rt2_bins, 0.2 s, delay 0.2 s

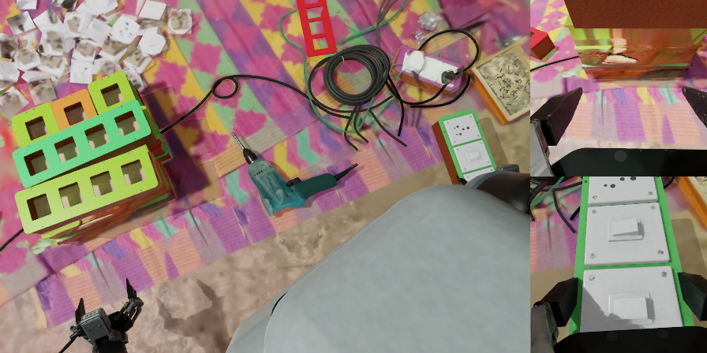R -12 -523 101, 60 -24 -76, -37 -93 0, 90. L 301 343 225, 80 -19 -57, -24 -97 -1, 101. Camera 128 41 1216, 16 -12 -98, -61 -79 0

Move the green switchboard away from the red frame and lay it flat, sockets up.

0 132 129 134 128 128 130 131 128 128 128 128 128 128 0
